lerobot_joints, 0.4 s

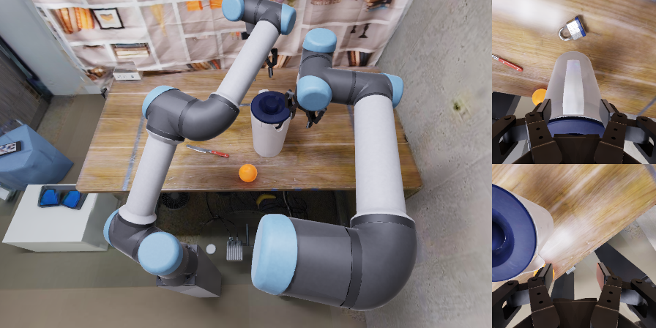R joints -192 -105 106 -91 -90 27, 398 -195 327, -1 0 -100, -62 -78 1, 54. L joints -211 -38 22 -54 -110 -41, 649 -78 293, -45 -12 -88, 25 -97 1, 58. Camera -156 -15 1011, 49 1 -87, -2 -100 -2
{"right_j1.pos": -192.0, "right_j2.pos": -105.4, "right_j3.pos": 106.5, "right_j4.pos": -90.7, "right_j5.pos": -90.1, "right_j6.pos": 27.0, "right_grip.pos": 63, "left_j1.pos": -211.1, "left_j2.pos": -38.1, "left_j3.pos": 21.7, "left_j4.pos": -53.6, "left_j5.pos": -109.5, "left_j6.pos": -41.5, "left_grip.pos": 68}

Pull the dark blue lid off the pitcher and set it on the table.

{"right_j1.pos": -192.0, "right_j2.pos": -105.4, "right_j3.pos": 106.4, "right_j4.pos": -90.8, "right_j5.pos": -90.1, "right_j6.pos": 27.0, "right_grip.pos": 64, "left_j1.pos": -211.1, "left_j2.pos": -37.9, "left_j3.pos": 21.9, "left_j4.pos": -53.3, "left_j5.pos": -109.7, "left_j6.pos": -41.4, "left_grip.pos": 68}
